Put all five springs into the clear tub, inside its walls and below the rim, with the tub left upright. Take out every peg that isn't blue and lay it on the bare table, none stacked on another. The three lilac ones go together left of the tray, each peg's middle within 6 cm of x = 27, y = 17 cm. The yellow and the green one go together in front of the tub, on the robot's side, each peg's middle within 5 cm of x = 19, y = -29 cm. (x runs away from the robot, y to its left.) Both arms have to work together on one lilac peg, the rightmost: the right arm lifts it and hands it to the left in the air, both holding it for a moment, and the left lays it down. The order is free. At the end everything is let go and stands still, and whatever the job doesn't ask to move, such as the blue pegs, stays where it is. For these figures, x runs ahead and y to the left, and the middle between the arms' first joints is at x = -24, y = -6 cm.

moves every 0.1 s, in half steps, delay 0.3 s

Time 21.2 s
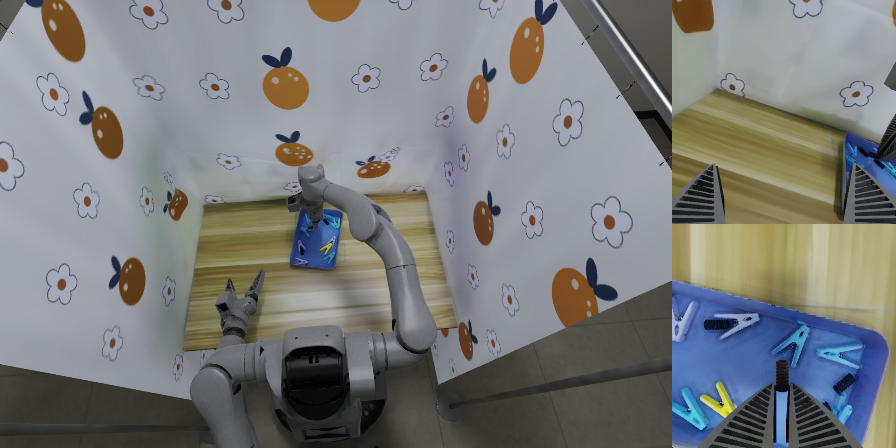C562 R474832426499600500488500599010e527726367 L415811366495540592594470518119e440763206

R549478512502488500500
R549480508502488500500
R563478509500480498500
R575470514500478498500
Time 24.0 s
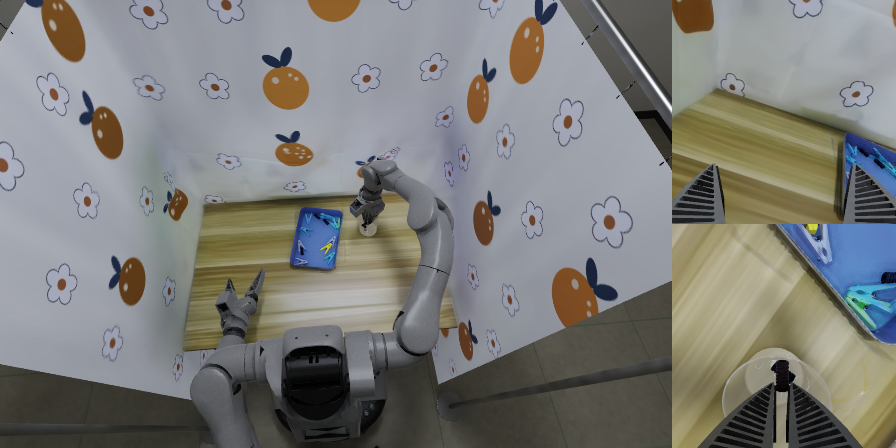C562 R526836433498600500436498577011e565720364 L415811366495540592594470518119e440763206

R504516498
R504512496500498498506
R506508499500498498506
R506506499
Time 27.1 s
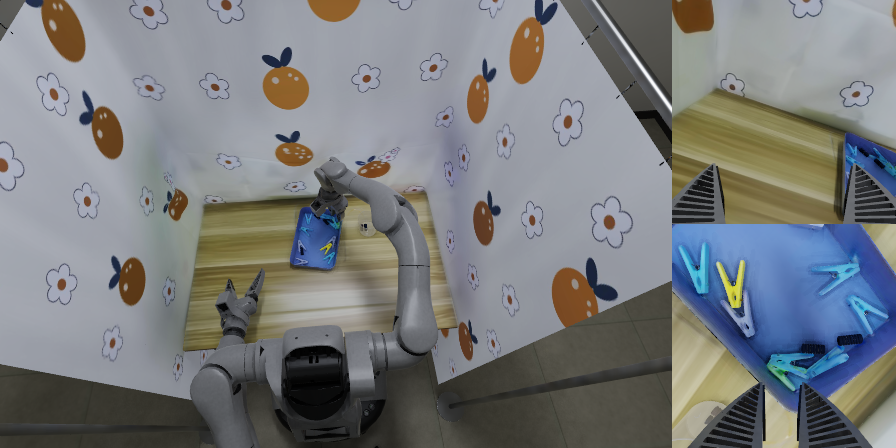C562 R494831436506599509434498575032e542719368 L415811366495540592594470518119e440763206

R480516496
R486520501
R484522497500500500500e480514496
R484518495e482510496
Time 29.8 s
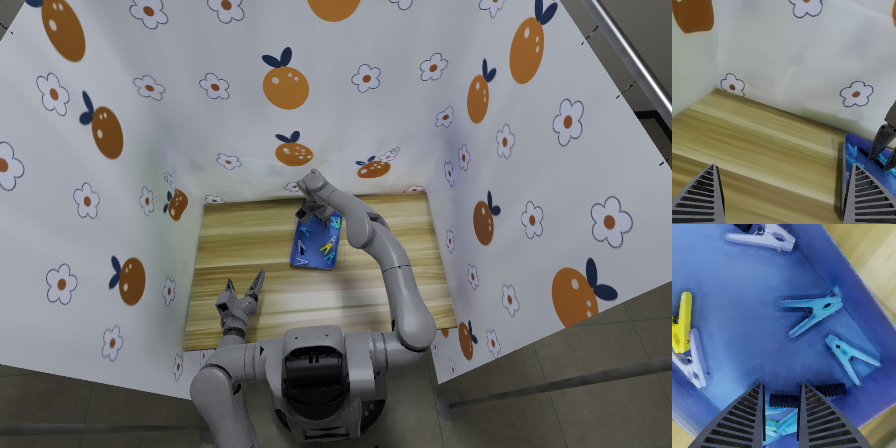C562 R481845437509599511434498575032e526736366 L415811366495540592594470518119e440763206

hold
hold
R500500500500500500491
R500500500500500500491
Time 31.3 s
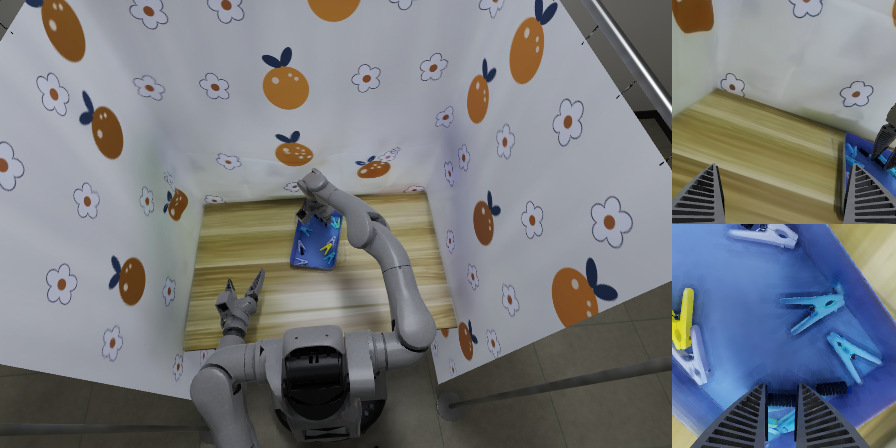C562 R481844437509599511433498574027e526735366 L415811366495540592594470518119e440763206

R492444499
R494462501
R494482501
R494494499
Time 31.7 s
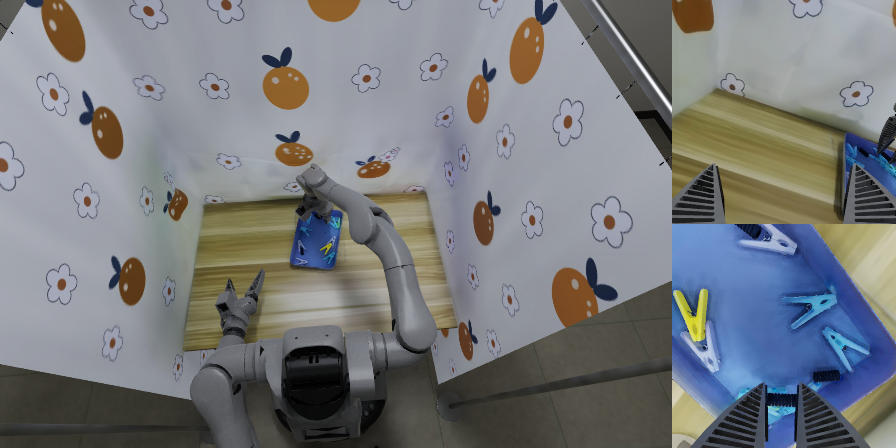C562 R481837437510599511433499574027e527729367 L415811366495540592594470518119e440763206

R494496499
R494496499
R492496497
R494496499
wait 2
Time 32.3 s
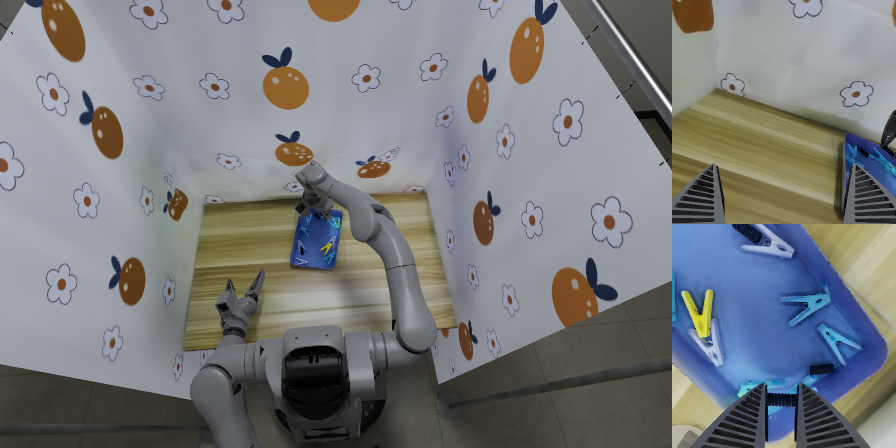C562 R481834437510599511433498574027e528726367 L415811366495540592594470518119e440763206

hold
hold
hold
hold
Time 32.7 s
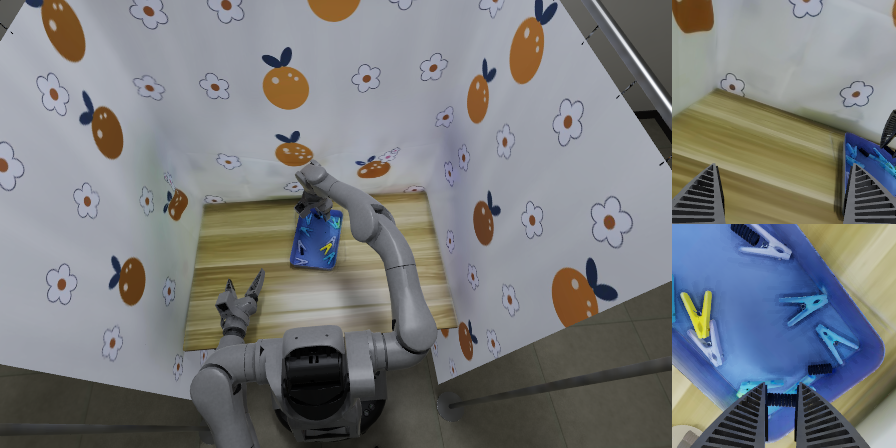C562 R481833437509599511433498575027e529725367 L415811366495540592594470518119e440763206

hold
R526492496498500502500
R553482494496502504500
R572474500497504506500
R576472501497504506500
R576472499498504504500
R574472498498504504500
R574474498497504506500
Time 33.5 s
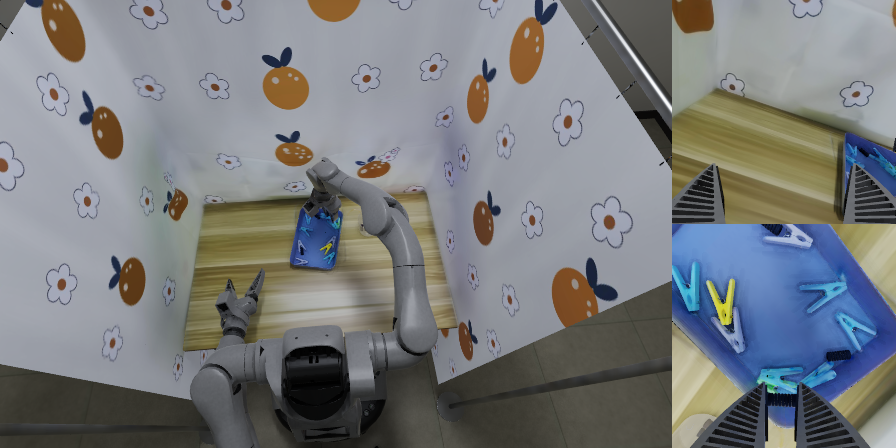C562 R490830435506599508434498575027e538719368 L415811366495540592594470518119e440763206

R576474499497504506500
R548484502
R548490502498502502500
R564492498496502504500
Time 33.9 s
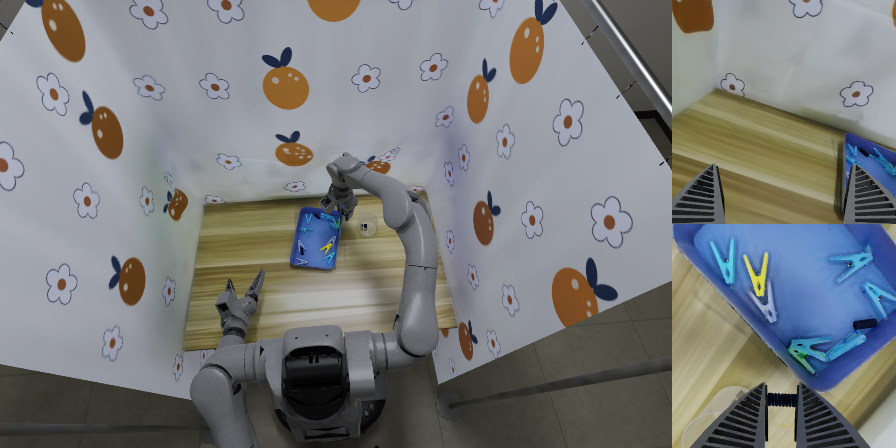C562 R504826434503600505436498577027e550712367 L415811366495540592594470518119e440763206

R585490495
R577512497498502502500
R562530497498502504500
R548534498
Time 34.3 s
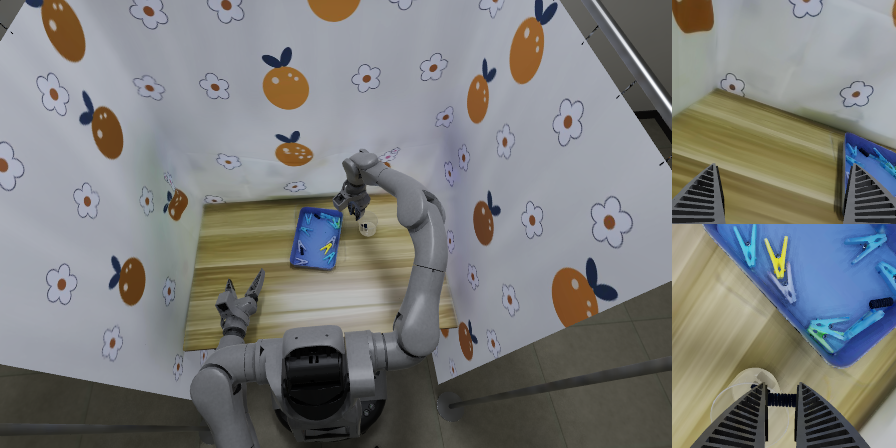C562 R512824433501600503437499578027e557710365 L415811366495540592594470518119e440763206

R530538499
R512538501
R508538499
R508534499
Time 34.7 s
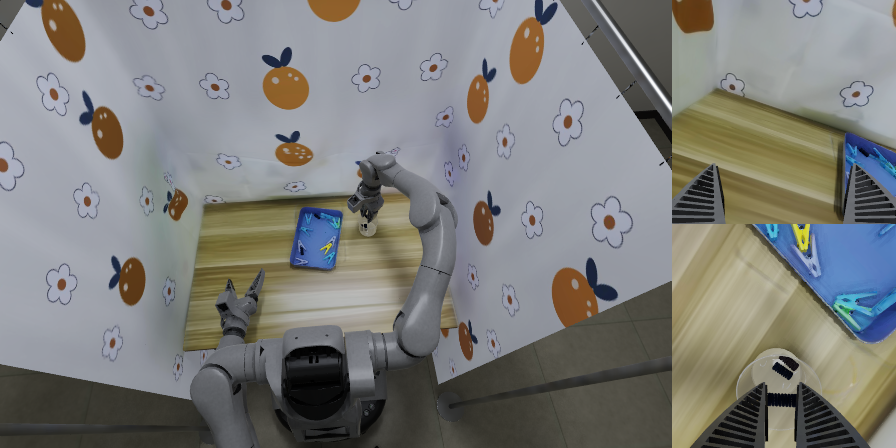C562 R525827432499600501438499579027e565712363 L415811366495540592594470518119e440763206

R508528501
R508522501
R506518501
R506518501
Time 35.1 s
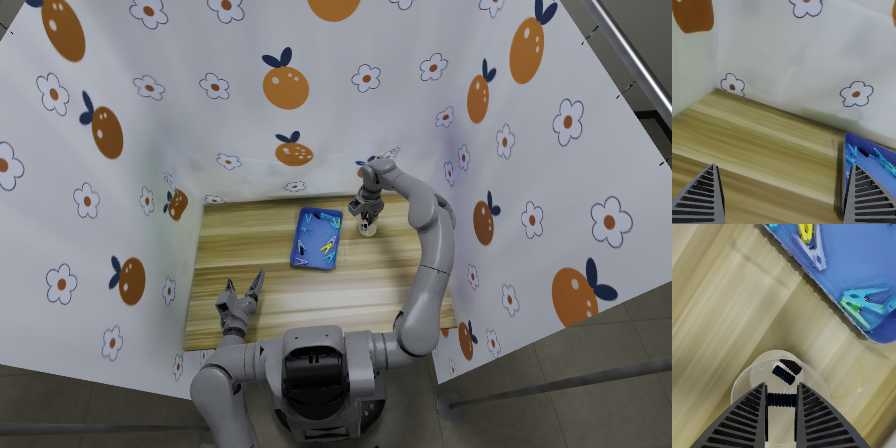C562 R525833432498600501439498579027e565715364 L415811366495540592594470518119e440763206

R508516501
R508516501
R508516501
R506514501
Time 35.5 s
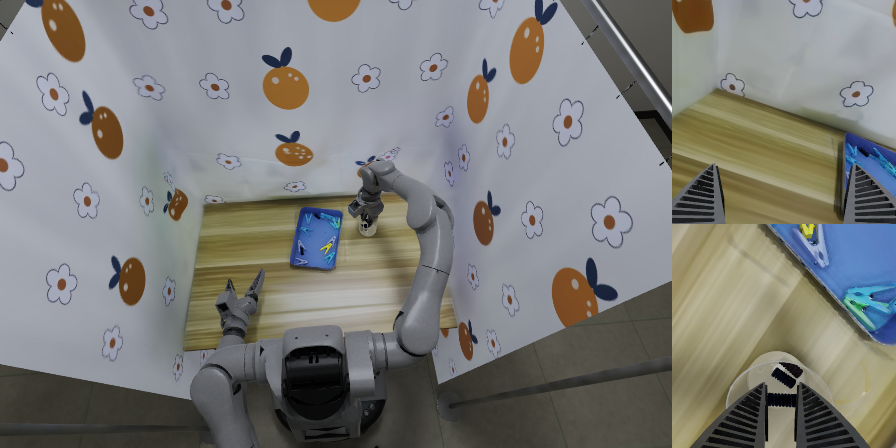C562 R525836432498600501439498579027e564717364 L415811366495540592594470518119e440763206

R506510501500500498514
R506506501
R508504501
R508504501500500498493
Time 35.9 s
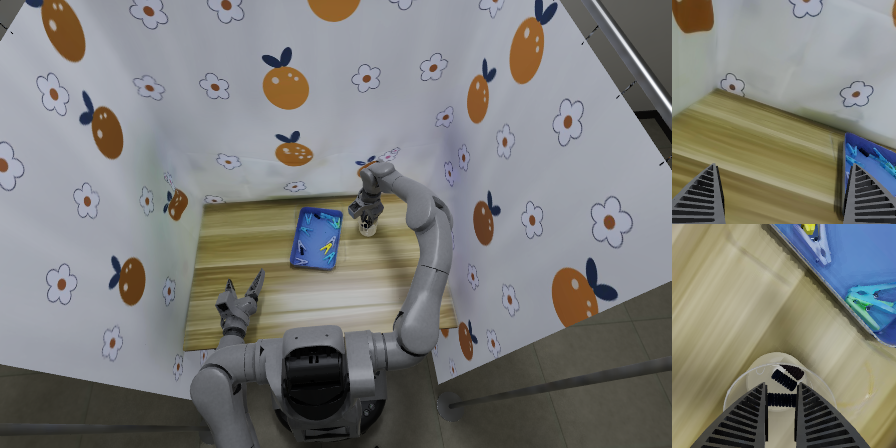C562 R525838432498600501439499579029e564718364 L415811366495540592594470518119e440763206

R508504501500500500492
R506504501500500500494
R504502500
hold
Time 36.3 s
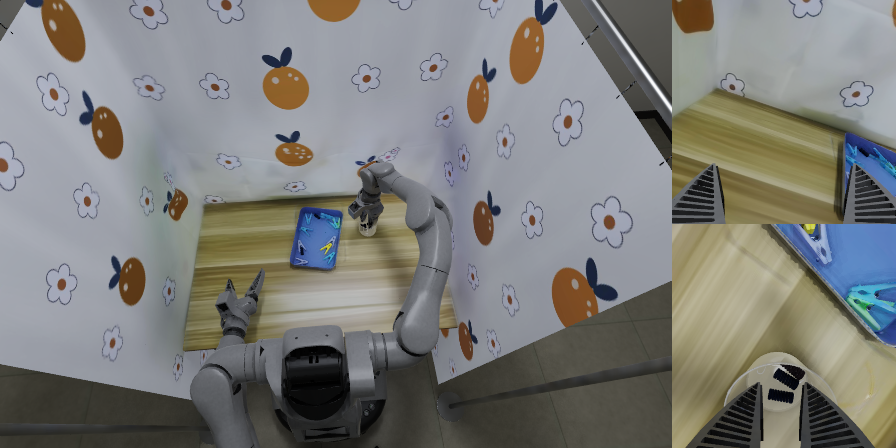C562 R525838432499600501439499579034e564718364 L415811366495540592594470518119e440763206

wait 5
R500488500
R500474500
R498446500500500500505
R496424500500500500505
R463422505504492498500
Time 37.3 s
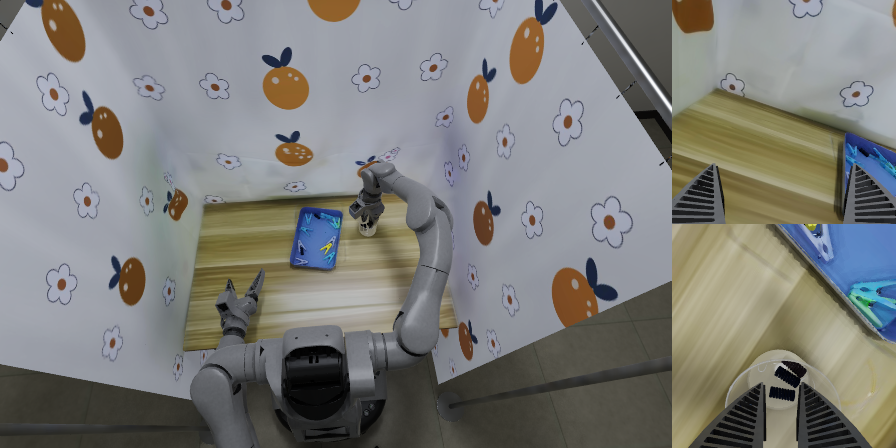C562 R526837432499600501439499579031e564717364 L415811366495540592594470518119e440763206

R433430508510482499500
R417466507510478497500
R421496511510480497500
R423514507510480497500
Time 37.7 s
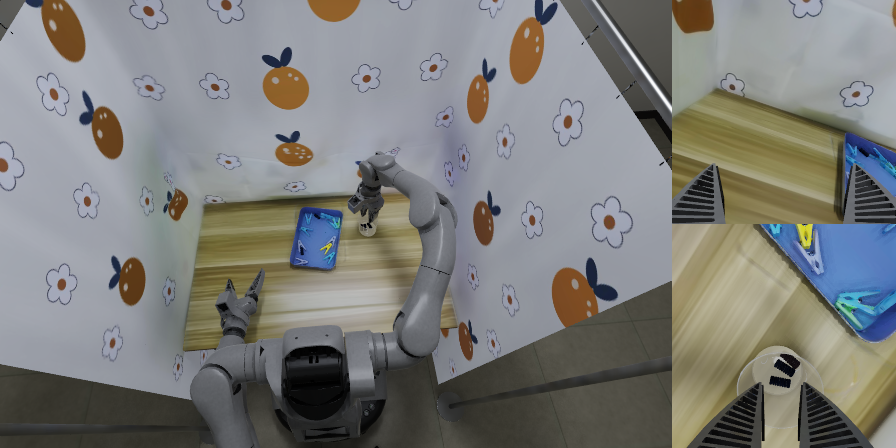C562 R523826432500600502436498577034e564711363 L415811366495540592594470518119e440763206

R426522502508480495500
R424522501508480495500
R423522503508480495500e457526512
R425522504508480495500e457530510
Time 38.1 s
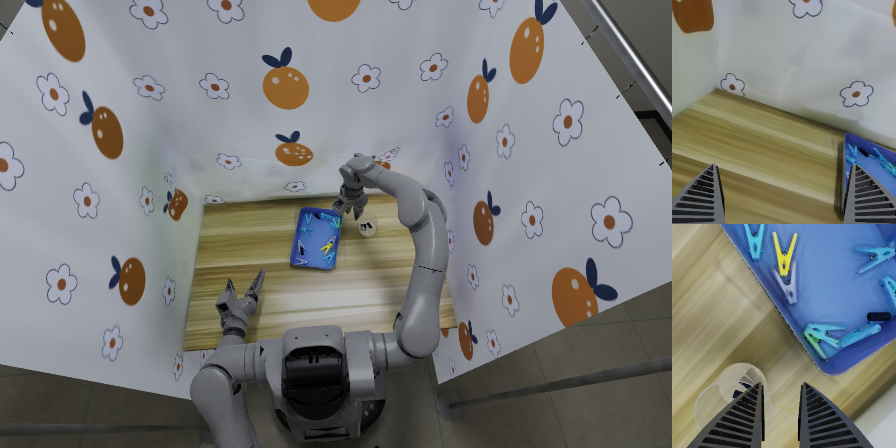C562 R510824434501600509427495568034e557708365 L415811366495540592594470518119e440763206

R430528500506480495500
R428526502506480495500
R424522501508480495500
R428520500506482495500
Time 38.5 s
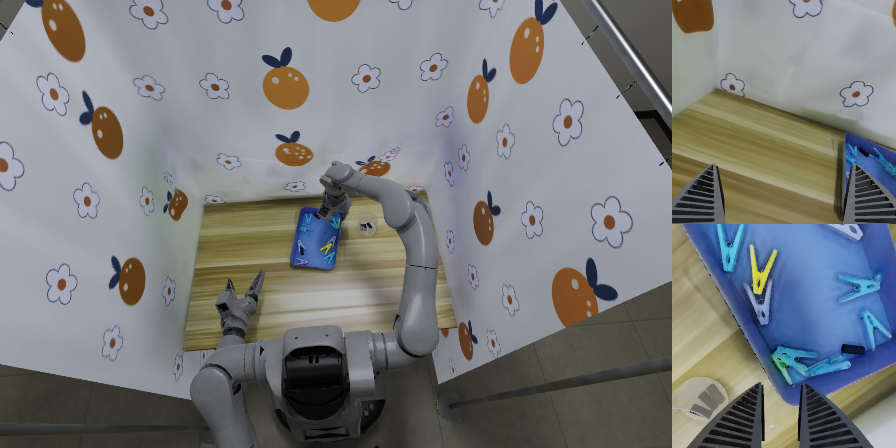C562 R494829436503599516417494555034e547712367 L415811366495540592594470518119e440763206

R438516501506486497500
R452514498504488496500
R466518501502492498500
R476520502502494498500
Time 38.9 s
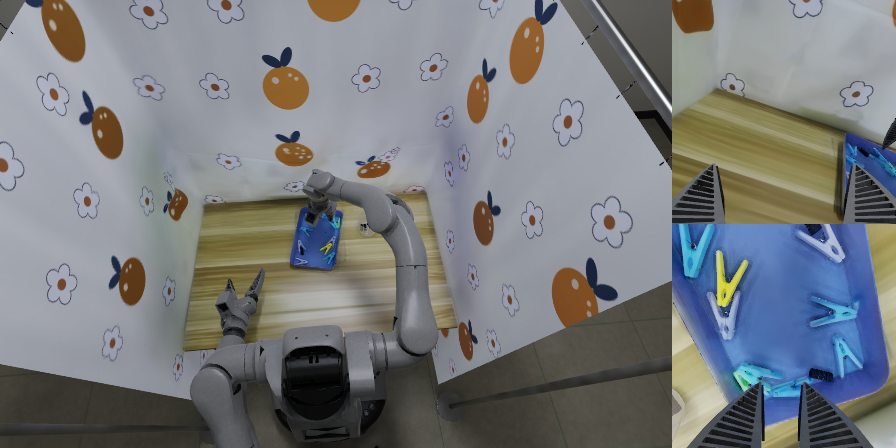C562 R482833437505597522410495544034e538717368 L415811366495540592594470518119e440763206

R484522501
R486518501e492526499
R490514501
R492512497498498500500
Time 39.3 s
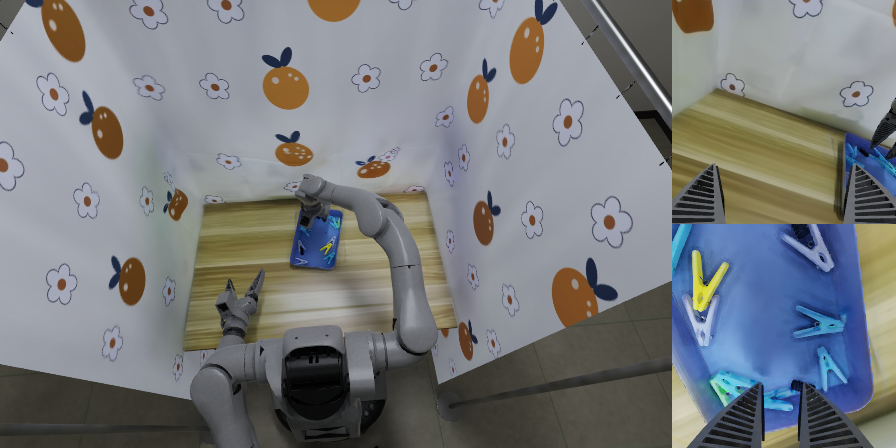C562 R476837438505597524408495539034e532721368 L415811366495540592594470518119e440763206

R494510497
R490510497
R490510497500498498500
R492508497
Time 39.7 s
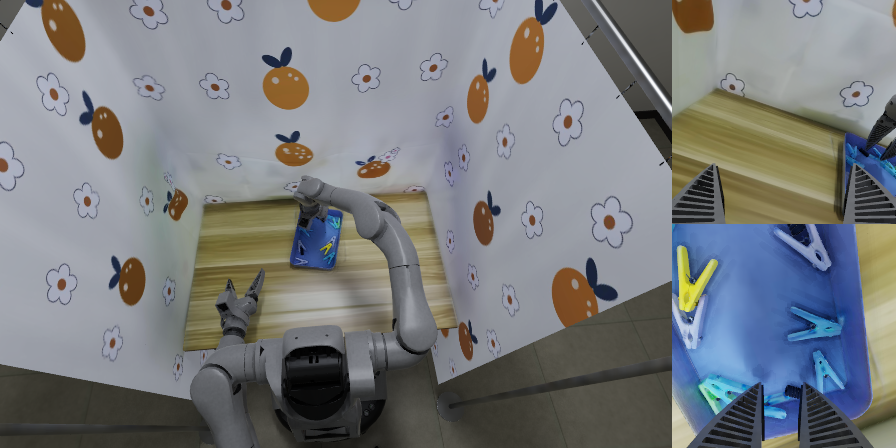C562 R475839438505597525408495538034e531725368 L415811366495540592594470518119e440763206

R494504496
hold
hold
hold
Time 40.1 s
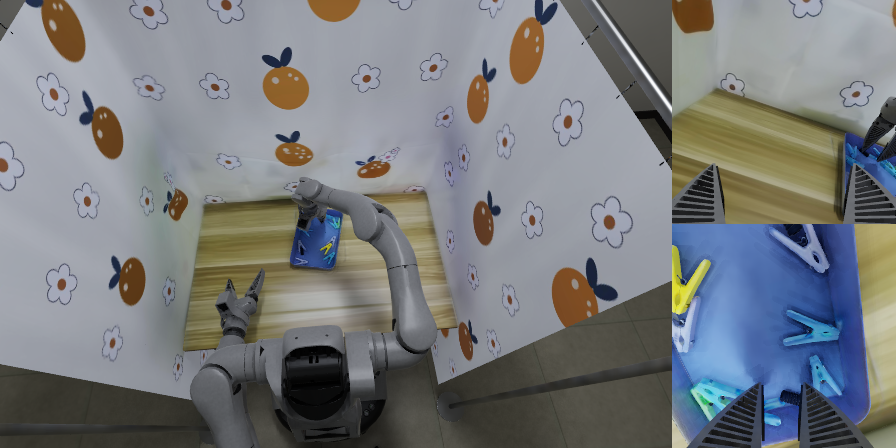C562 R474841439506597525407496537034e530727367 L415811366495540592594470518119e440763206

R498500498502500500500
R496502498502502500500
R498502504
R498504504504504500500
R498510500
R498510500
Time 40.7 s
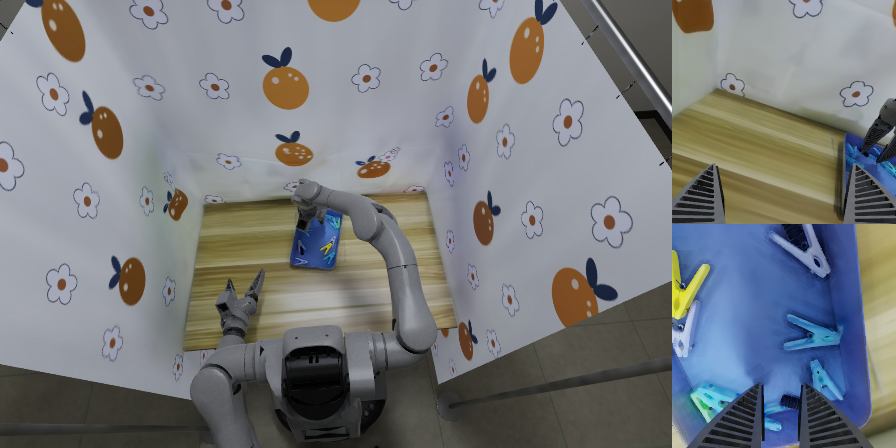C562 R473842438506597525407496538034e529727367 L415811366495540592594470518119e440763206

R500512504
R502514504
R500514502
R496510504
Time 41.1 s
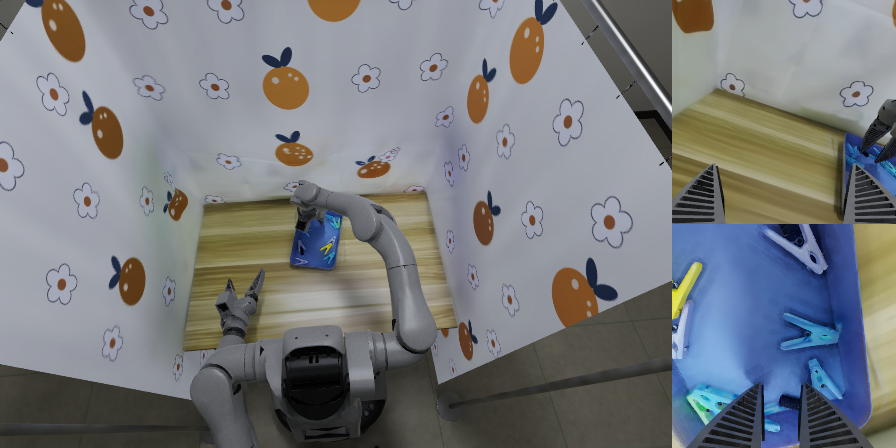C562 R473843439506596527408495539034e529728367 L415811366495540592594470518119e440763206

R494506505
R492502505
R494500501
R492500501
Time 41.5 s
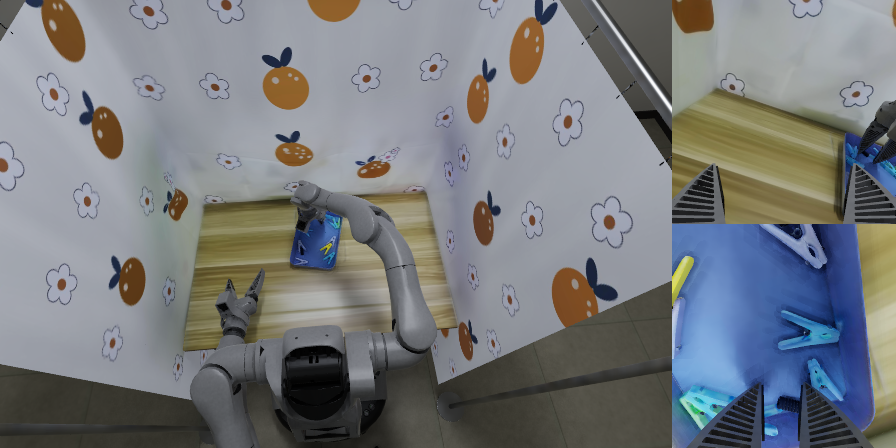C562 R473844440506596527408495539034e528730367 L415811366495540592594470518119e440763206

R492500503
R492500501
R492502499
R494500499e498514498
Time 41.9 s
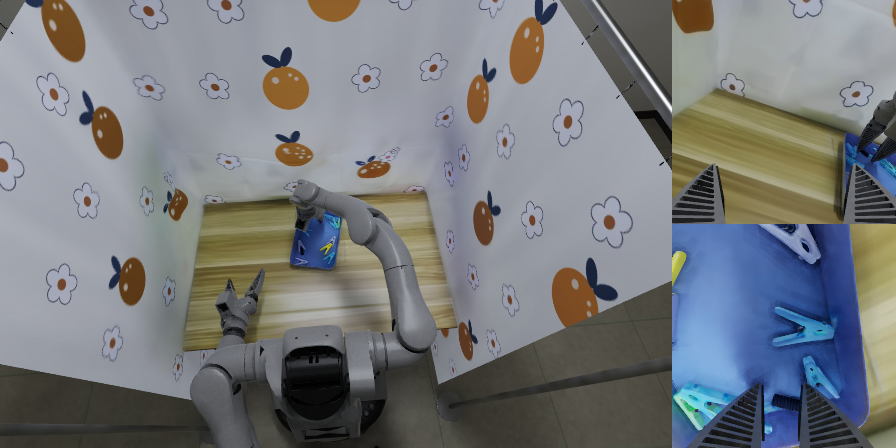C562 R472844441506596527408495539034e526732367 L415811366495540592594470518119e440763206

R496500498
R502504496
R502504498
hold
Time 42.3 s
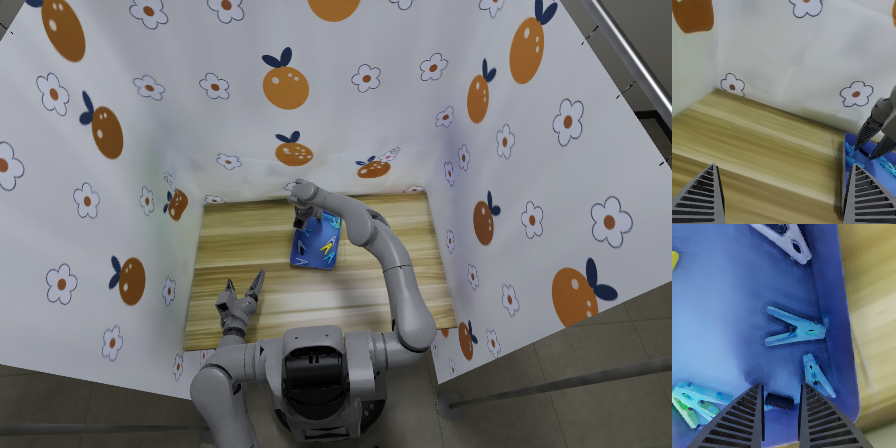C562 R471844441506596527408495539034e525734366 L415811366495540592594470518119e440763206

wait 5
R501498506
R505494512
R507496513
R505498510
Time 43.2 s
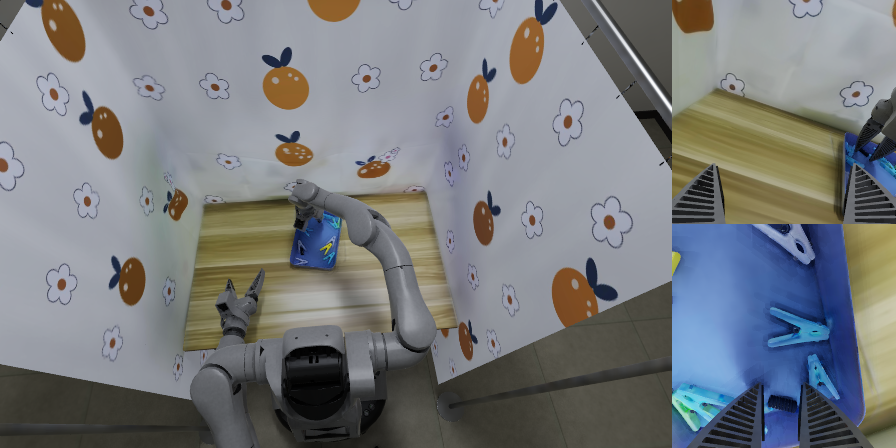C562 R471845441506596527408495539034e526734366 L415811366495540592594470518119e440763206

R501504506
R500506502
R498506498
R498504500
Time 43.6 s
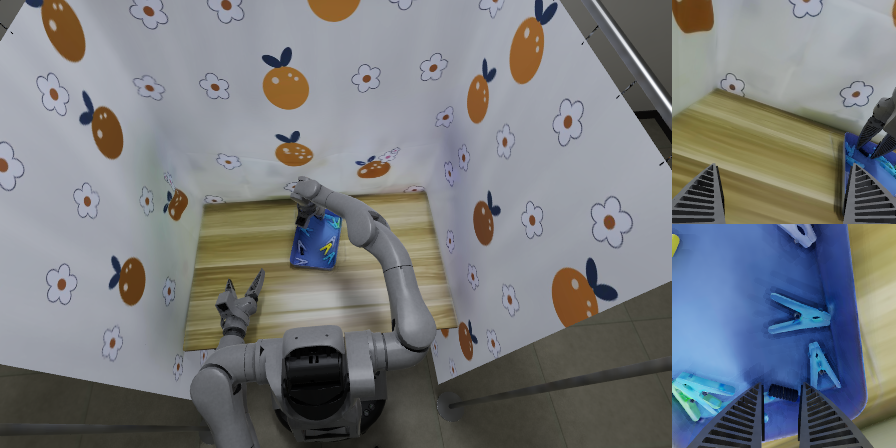C562 R473844444506596527408495539034e525736366 L415811366495540592594470518119e440763206

hold
hold
R500500498500498500489
R500498498500498500489
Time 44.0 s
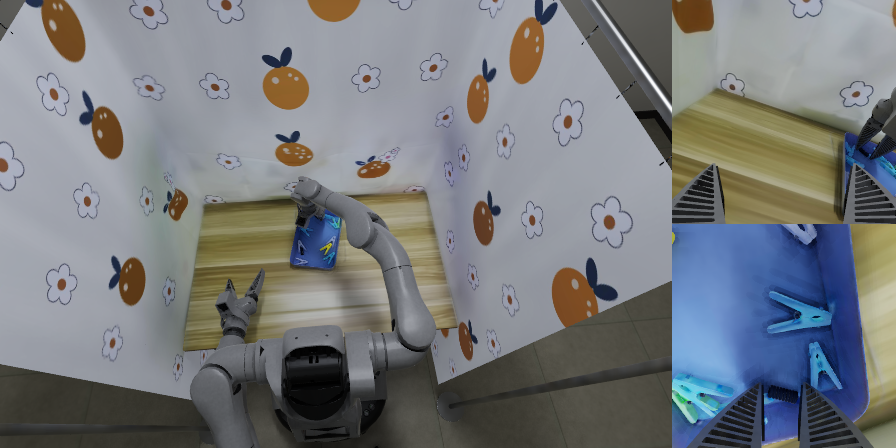C562 R472845444506596527408495539034e525737366 L415811366495540592594470518119e440763206

R500496502500500500493e496506498
R500496504500500500495e496508498
R502504498498500500495
R502502498500500498495
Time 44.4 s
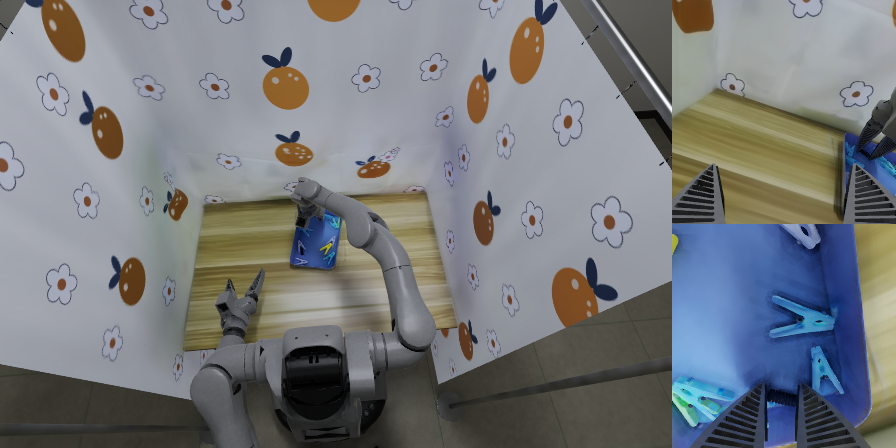C562 R472845444506596527408495539028e525737366 L415811366495540592594470518119e440763206

R500498496500500498505
R499494494
R496482498
R496476496
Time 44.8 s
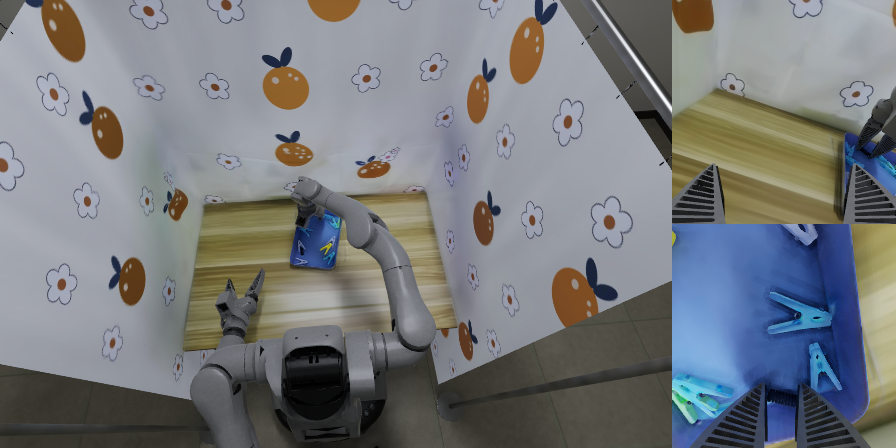C562 R472845444506596527408495539028e525738365 L415811366495540592594470518119e440763206

R496466496
R496456498
R496446500
R494440499
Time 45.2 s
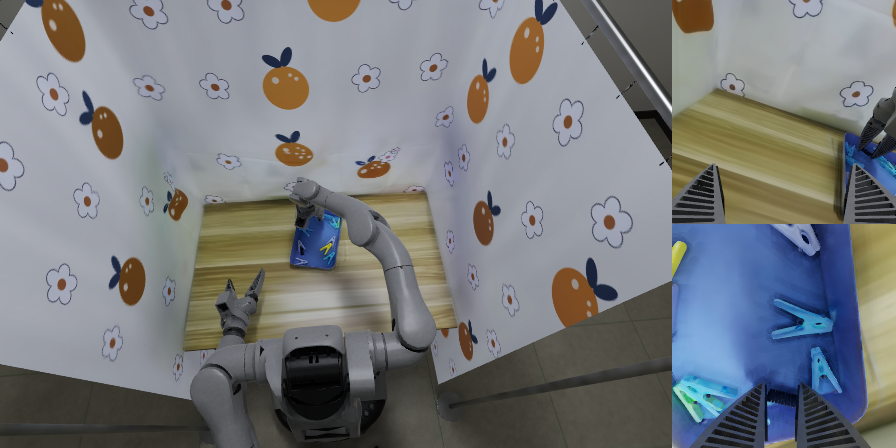C562 R472843442507596527408496538028e526734366 L415811366495540592594470518119e440763206

R494460501
R496480504
R496494500
R496494502
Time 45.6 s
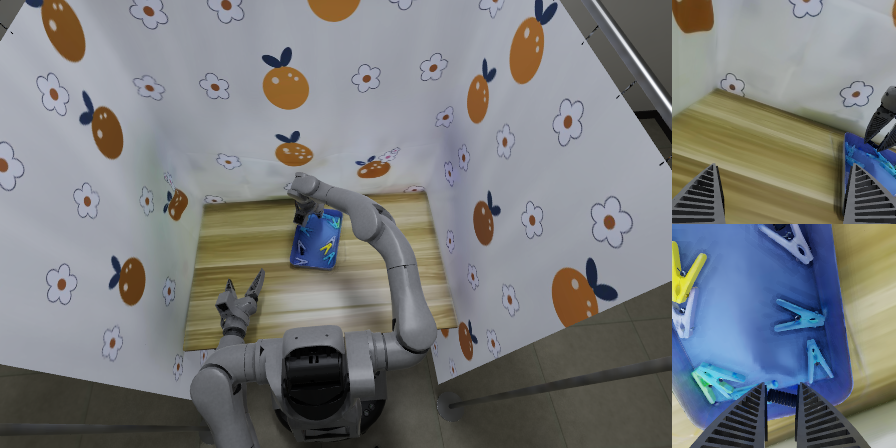C562 R472834441507596527408496538028e528728367 L415811366495540592594470518119e440763206

R496494502
R496496502
hold
hold
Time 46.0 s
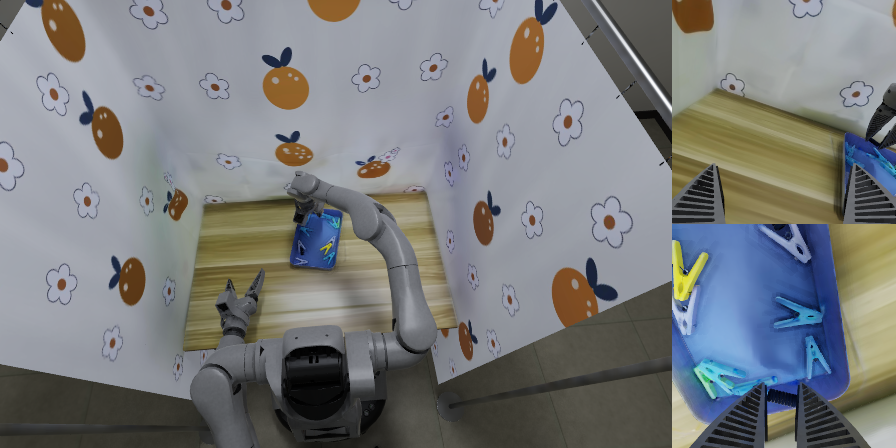C562 R472833441507596527408496538028e528727367 L415811366495540592594470518119e440763206

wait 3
R523494494498508504500
R545490492495518508500
R562478497495526510500
R569476496493528509500
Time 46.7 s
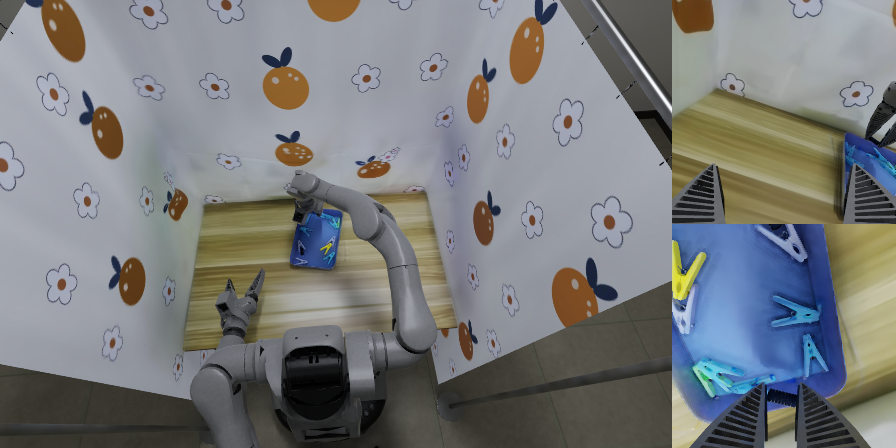C562 R472833441507596526408496539028e529726367 L415811366495540592594470518119e440763206

R554480499495522508500
R558480499496522506500
R567480494493526507500
R560482497496524506500
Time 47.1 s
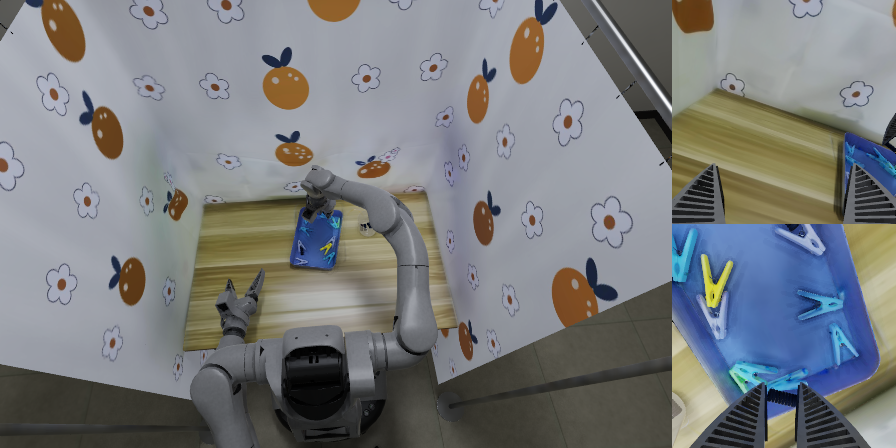C562 R483830439505598520416493554028e540721368 L415811366495540592594470518119e440763206

R564482498496524504500
R571480492494526505500
R563482495494522503500
R565484496494524503500
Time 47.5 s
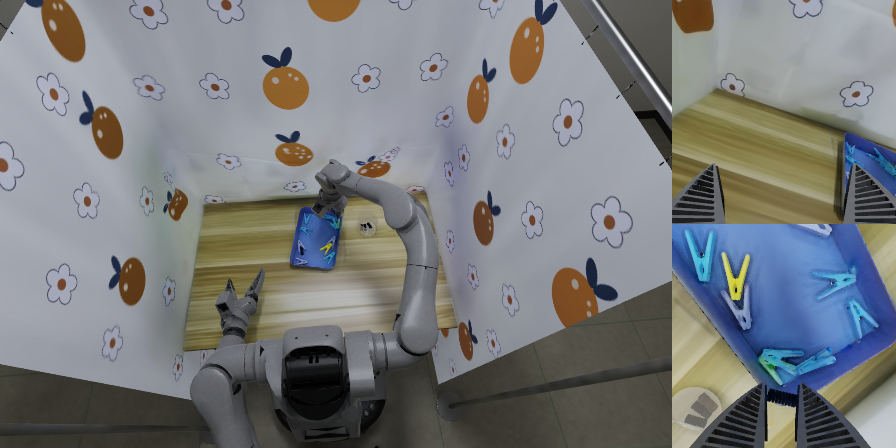C562 R493827437503599515426492566028e549718368 L415811366495540592594470518119e440763206

R571486492492528505500
R565488496494524503500
R563492495494524503500
R571496490492528503500
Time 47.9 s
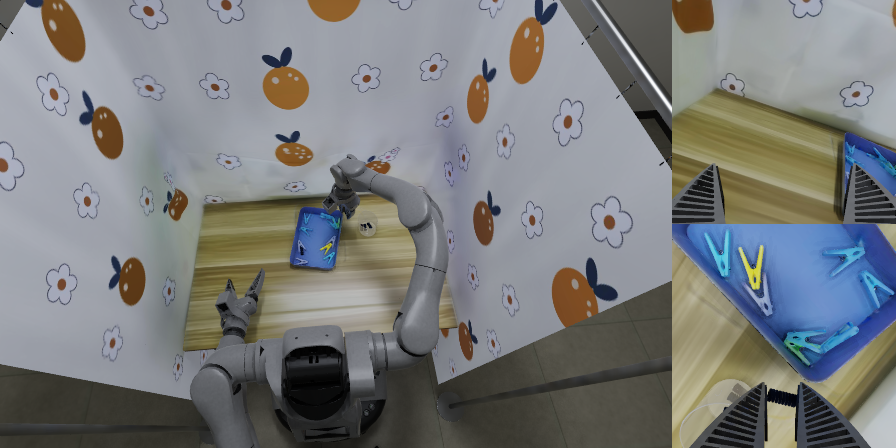C562 R505824435501600510438493578028e557715366 L415811366495540592594470518119e440763206

R565496494494524501500
R555516495496520502500
R549534494494518501500
R539536493496514500500e506508499
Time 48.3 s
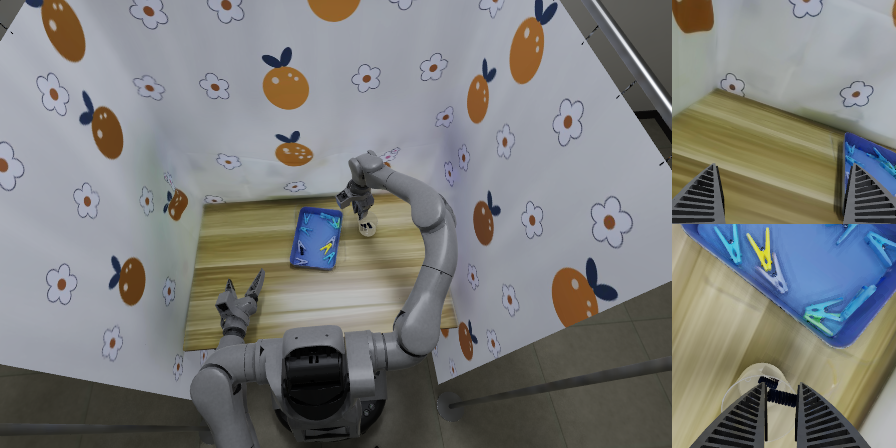C562 R517823434500600504452496588028e565715364 L415811366495540592594470518119e440763206

R520538496498506500500e498506502
R504532502
R500532502
R504532498
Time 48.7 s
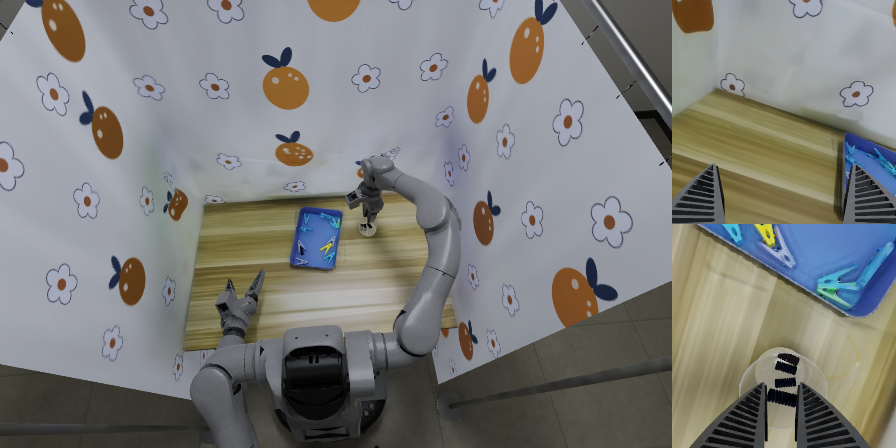C562 R526828432499600501462499593028e568717363 L415811366495540592594470518119e440763206

R504526500
R504520500
R504516500
R504516502
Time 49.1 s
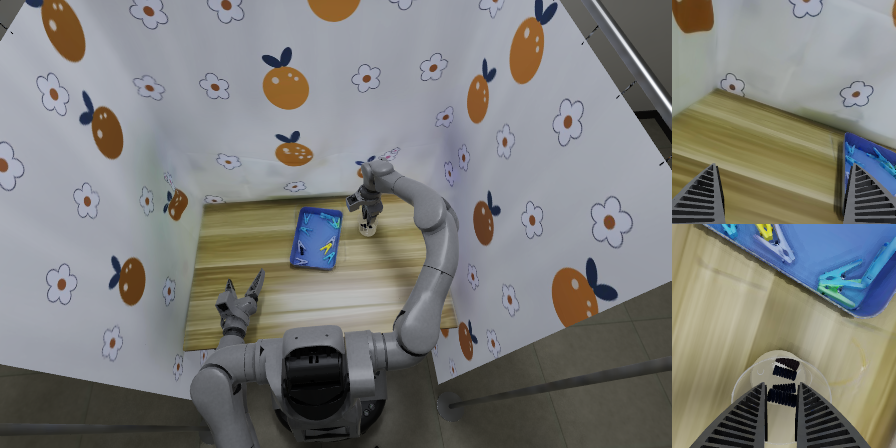C562 R525833432498600501462499593028e567719363 L415811366495540592594470518119e440763206

R506516503
R506516503
R506514503
R506512503
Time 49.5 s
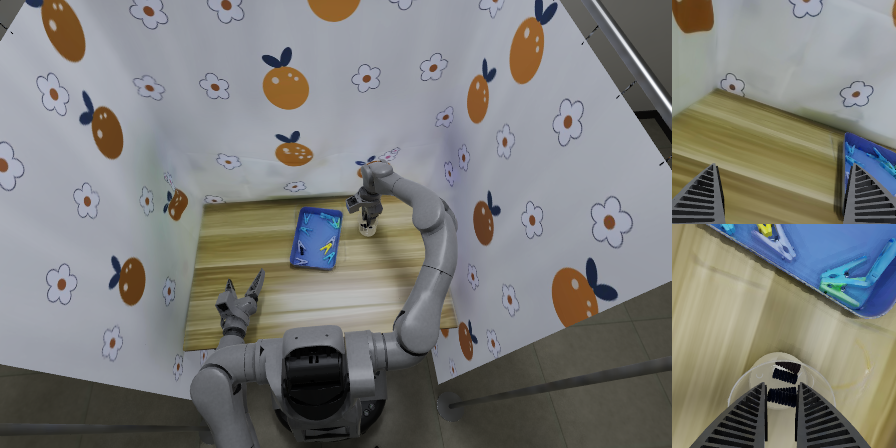C562 R525836432498600501462499593028e567721363 L415811366495540592594470518119e440763206

R506508503500500498514
R506504503
R504504500
R504502500500500498492
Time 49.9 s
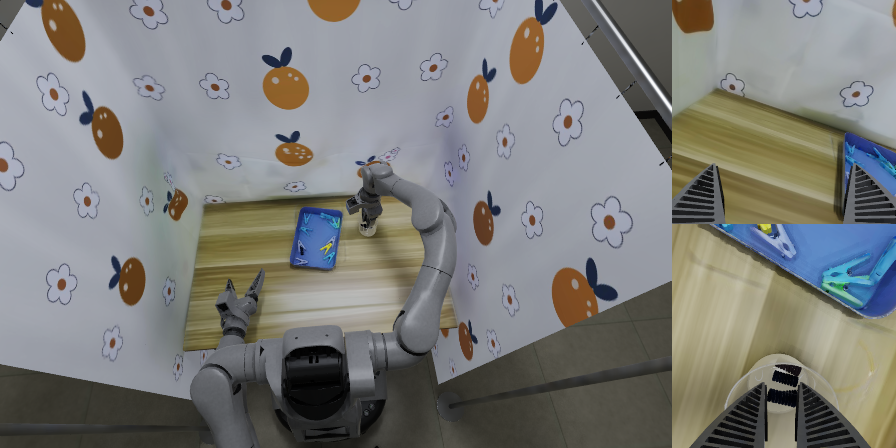C562 R525838432498600501462499593030e566722364 L415811366495540592594470518119e440763206

R504502500500500498492
R504502500500500498494
R506502501
R504502500
